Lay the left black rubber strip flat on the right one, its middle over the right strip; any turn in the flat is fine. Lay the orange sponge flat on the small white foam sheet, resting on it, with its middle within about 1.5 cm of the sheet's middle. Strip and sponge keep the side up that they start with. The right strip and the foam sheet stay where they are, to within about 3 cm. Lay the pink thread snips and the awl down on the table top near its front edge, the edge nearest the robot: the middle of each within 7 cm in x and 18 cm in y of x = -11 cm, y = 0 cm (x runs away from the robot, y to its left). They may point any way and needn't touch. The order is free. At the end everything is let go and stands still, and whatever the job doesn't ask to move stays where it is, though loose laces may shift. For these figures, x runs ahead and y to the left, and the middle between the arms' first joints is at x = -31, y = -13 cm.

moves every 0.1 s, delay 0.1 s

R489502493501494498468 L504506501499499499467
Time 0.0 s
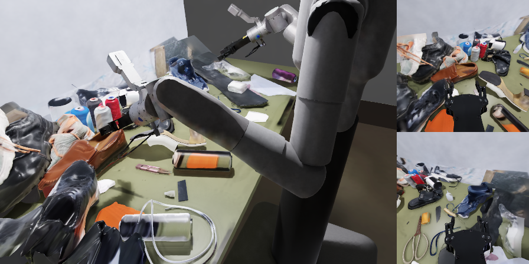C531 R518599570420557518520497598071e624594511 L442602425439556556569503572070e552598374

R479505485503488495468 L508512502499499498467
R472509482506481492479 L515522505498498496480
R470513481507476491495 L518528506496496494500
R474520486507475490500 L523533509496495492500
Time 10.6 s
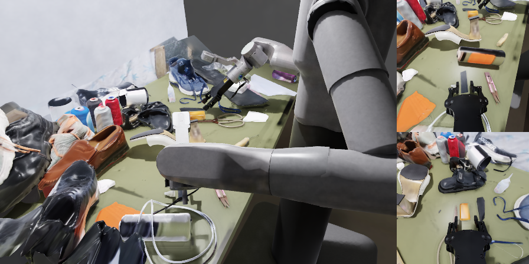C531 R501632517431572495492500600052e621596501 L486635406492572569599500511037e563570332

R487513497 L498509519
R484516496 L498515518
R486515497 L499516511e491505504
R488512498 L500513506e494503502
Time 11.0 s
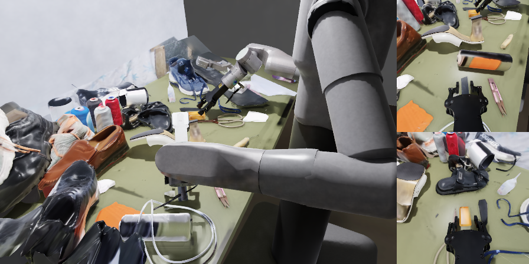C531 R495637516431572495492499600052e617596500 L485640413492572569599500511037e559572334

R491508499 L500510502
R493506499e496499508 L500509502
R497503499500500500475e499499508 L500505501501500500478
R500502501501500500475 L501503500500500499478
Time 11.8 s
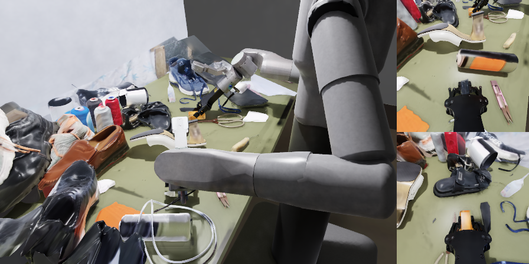C531 R492640516431572495493499600030e614596501 L485643415493571570599500510024e558573335

R501501500500500500507 L501502498
R502494500 L501493496
R503487500 L501484494
R505479501 L500471493
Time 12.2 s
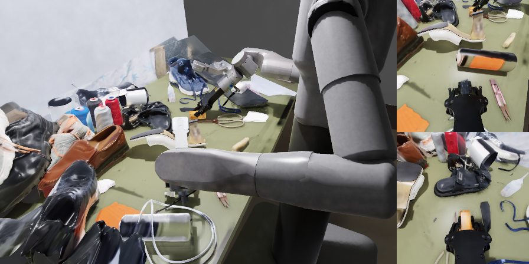C531 R493639516431572495493500600030e615596502 L486642414493572569599500511024e559573335

R508476501 L500463490
R508479502 L500468490
R507484502 L500476493
R504492501 L500487497
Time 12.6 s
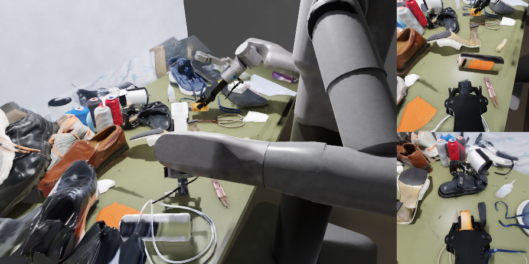C531 R495631516431572495492500600030e617596503 L486630410493572569599500511024e561568331

R501498501 L499494500e498493496
L500497501e497494496
L500498501
L500498501
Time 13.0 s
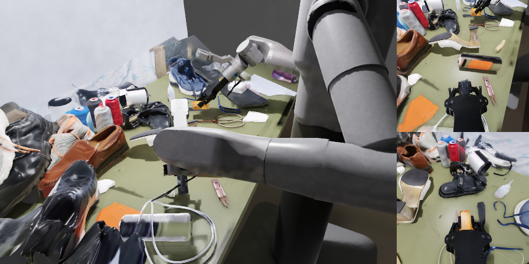C531 R496629516431572495492500600030e617596503 L486628409493572569599500511024e561566330

L500497502
L500498501
hold
hold
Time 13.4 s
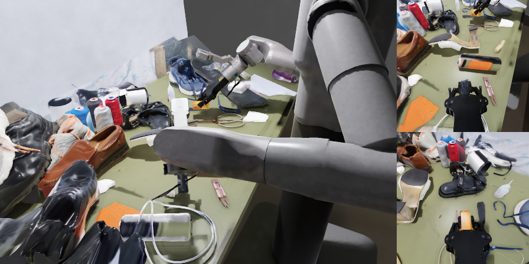C531 R496629516431572495492500600030e618596503 L486628409493572569599500510024e561566330

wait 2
R505500500 L500494511
R510500499 L501488522
R517499498500498500500 L502477539
R521498498 L502471550500502500490
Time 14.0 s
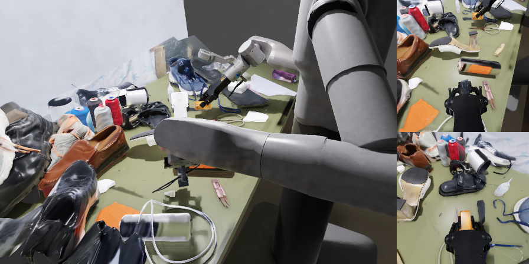C531 R498630516431572495493500600031e619596503 L486626413493572569599500511024e559566330

R527499500500497500500 L502468558500504501490
R531499497500496500500 L502468560501503502490
R535500499501497499500 L502472562501503502490
R535499497500496499500 L502476564501503501490
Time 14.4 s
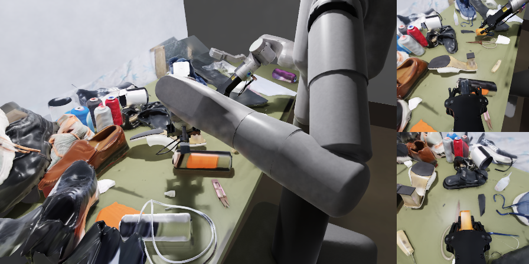C531 R509629515431572491487500599031e631593505 L487614437494573569600499509023e544571336

R536499497500496499500 L502481567501503501490
R536500498501496499500 L502485569502503502490
R536500497500496499500 L503492569502503502490
R537500497500496499500 L503498569501503501490
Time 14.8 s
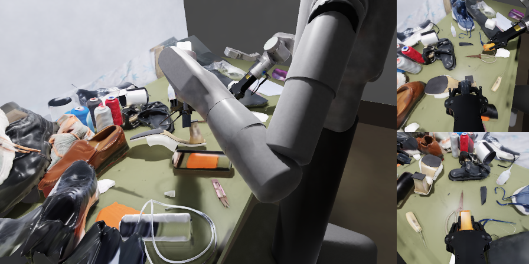C531 R523628514432572487481500598031e645588505 L487609463496573569600500507023e528580353

R537501498500497500500e534480491 L504505568501503500490
R537502497500497499500e533479490 L504510567501503500490
R537503496500496498500 L505516565
R535503496500496499500 L505519564501503500490
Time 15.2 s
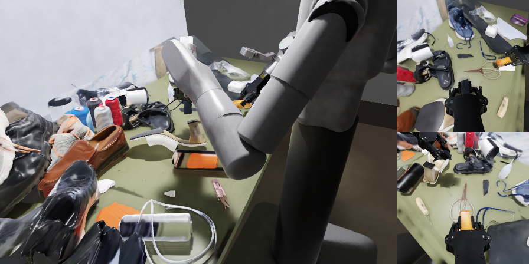C531 R536627514432572484477500597031e657581503 L488611486497572569600500504023e520586373

R531507498500497499500 L506521563501503500490
R527509497500497499500 L504522562
R519511498 L505523562500502500490
R513515498 L505524561500503500490
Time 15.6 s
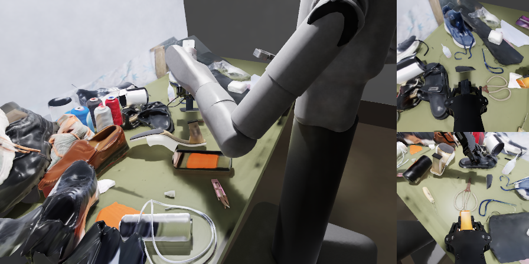C531 R548629513433571480471499596031e667572501 L489622515499571570600500501023e520588398

R506516500 L505528557
R502517499 L504530554499502500490
R500513500 L504531534e501485536
R499508500 L502530516
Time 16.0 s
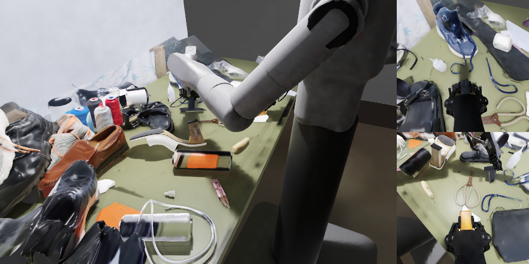C531 R551636512434572480471500596031e668571500 L490633537502571570600499498023e521584418

R498506500 L499526504
R498506500 L501517501
R498503500 L500506501
hold
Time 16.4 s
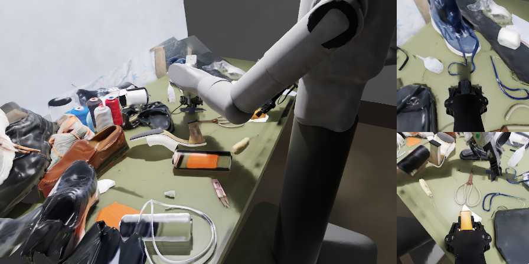C531 R551638512434572480471500596031e667572500 L490642539502572570600499498023e522582423

hold
hold
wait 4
R500500500500500500522 L500500500500500500517
R500500500500500500522 L500500500500500500517
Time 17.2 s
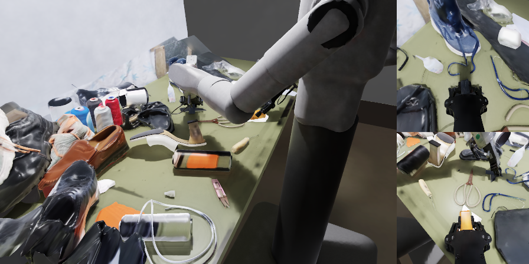C531 R550638512433572480471500596034e667572500 L490642539502572570600500498025e522582423

R500500500500500500515 L500500500500500500512
hold
hold
hold
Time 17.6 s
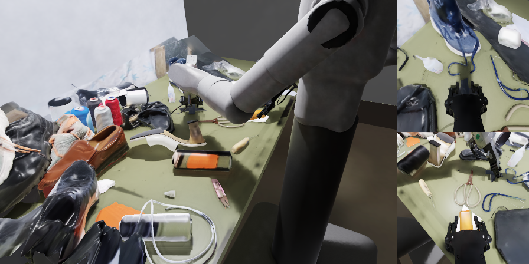C531 R550638512433572480471500596052e667572500 L490642539502572570600500498039e522582423

hold
R501490501 L500490500
R501480501 L500480499
R505468501 L499468495
R510462502 L498461490
R512468502 L498466490
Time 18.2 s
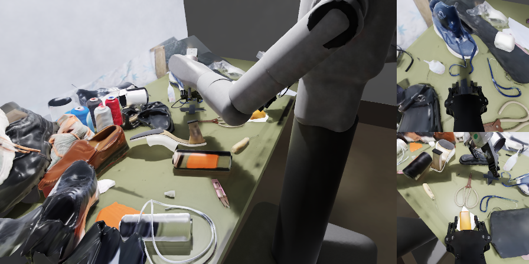C531 R551629513433572480472500596052e669570500 L491633538502572569600500498039e520582420

R511477502 L498475491
R507488500 L499488494e491497491
R503496499 L499496498e493497495
L498501498
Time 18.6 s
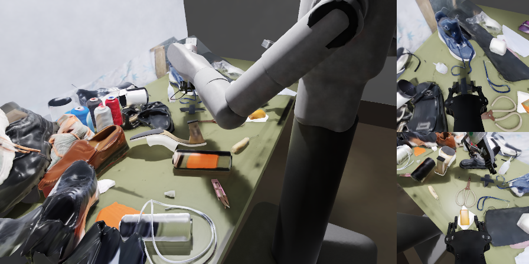C531 R554621514433572481472499596052e672566499 L491624535502571570600499498039e517582416

hold
hold
hold
hold
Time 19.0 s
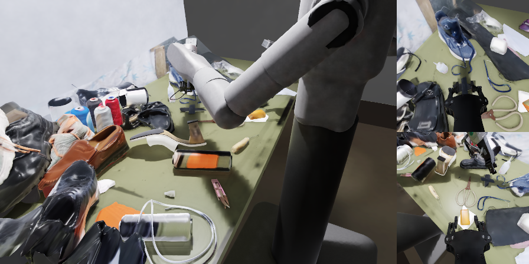C531 R555621514433572480471500596052e672565499 L490625535501572570600500498039e517582416

hold
hold
hold
hold
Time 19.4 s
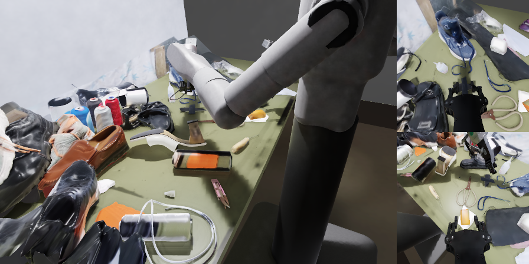C531 R555621514433572480471500596052e672565499 L490625535501572570600500498039e517582416

hold
hold
hold
hold
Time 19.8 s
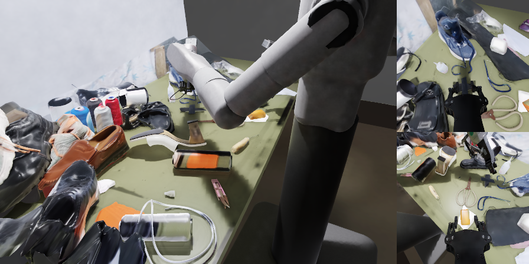C531 R555621514433572480471500596052e672565499 L490625535501572570600500498039e517582416

done
